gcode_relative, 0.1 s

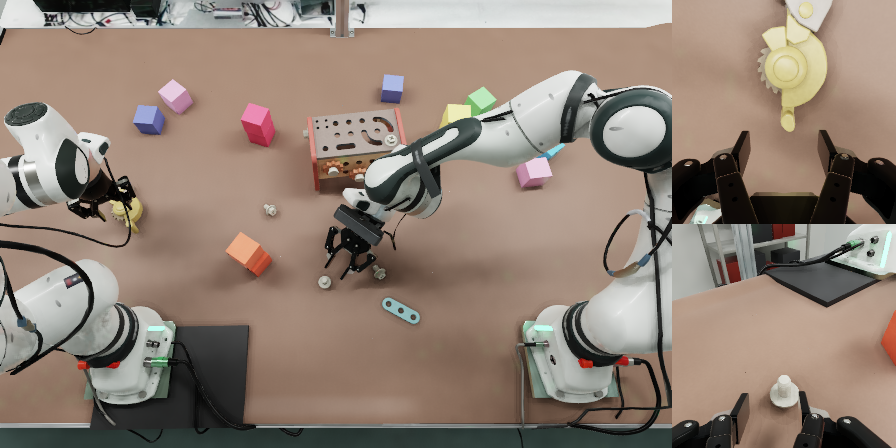R 155 29 47, -67 51 -54, 60 80 0, 46. L 291 582 107, -13 4 -99, 50 -86 -10, 63. Camera -87 27 1040, 35 0 -94, 0 -100 0

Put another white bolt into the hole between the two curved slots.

T1 G91 G1 X-1.7 Y1.6 Z-1.6 A0.1 B0.2 C0.0 S45.5
T2 G91 G1 X0.0 Y0.0 Z0.0 A0.0 B0.0 C0.0 S62.1
